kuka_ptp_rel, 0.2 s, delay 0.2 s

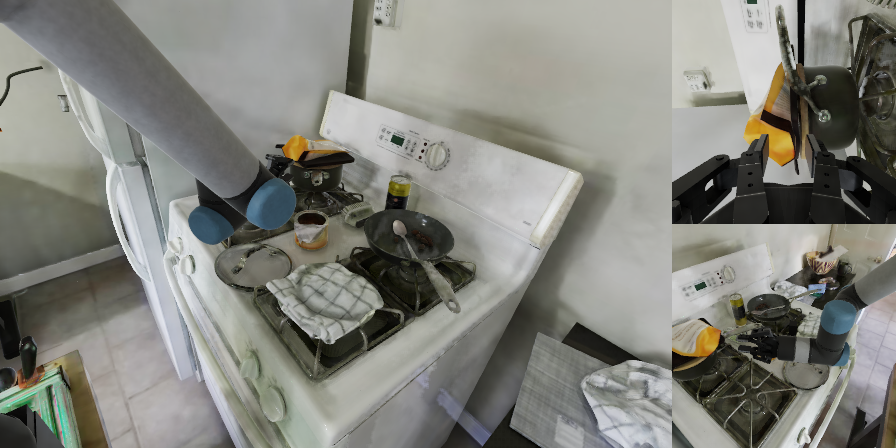R joints -174 -65 117 -53 67 -86, 617 300 155, 87 49 1, -3 6 -100, 34. Camera 221 -357 492, 55 64 -54, 78 -62 7

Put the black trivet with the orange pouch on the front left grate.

PTP_REL {A1 1.44, A2 0.36, A3 -1.21, A4 1.45, A5 3.66, A6 0.06}
GRIP(34.2)
